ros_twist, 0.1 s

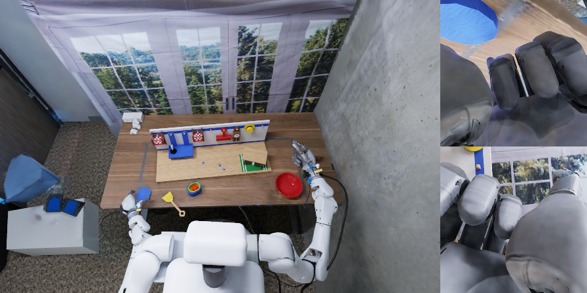R 560 -406 318, 55 80 23, -69 29 66, 58, tips -63 -124 245, -60 -193 245, -21 -128 155, -1 -126 152, 16 -134 143. L 361 456 38, 40 -18 -90, 36 93 -3, 91, tips -85 121 215, -87 228 213, -33 154 119, -11 157 116, 4 170 108. Camera -157 -15 1381, 55 0 -83, 1 -100 0

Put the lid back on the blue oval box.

right_twist: {linear: {x: 0.000, y: 0.000, z: 0.000}, angular: {x: 0.00, y: 0.00, z: 0.00}}
right_gripper: {position: 0.060}
right_thumb: {thumb_x: 0.000, thumb_y: 0.000, thumb_z: 0.000}
right_index: {index_x: 0.000, index_y: 0.000, index_z: 0.000}
right_middle: {middle_x: 0.000, middle_y: 0.000, middle_z: 0.000}
right_ring: {ring_x: 0.000, ring_y: 0.000, ring_z: 0.000}
right_little: {little_x: 0.000, little_y: 0.000, little_z: 0.000}
left_twist: {linear: {x: 0.006, y: -0.005, z: -0.003}, angular: {x: 0.00, y: 0.01, z: 0.17}}
left_gripper: {position: 0.093}
left_thumb: {thumb_x: 0.000, thumb_y: 0.000, thumb_z: 0.000}
left_index: {index_x: 0.000, index_y: 0.000, index_z: 0.000}
left_middle: {middle_x: 0.000, middle_y: 0.000, middle_z: 0.000}
left_ring: {ring_x: 0.000, ring_y: 0.000, ring_z: 0.000}
left_little: {little_x: 0.000, little_y: 0.000, little_z: 0.000}
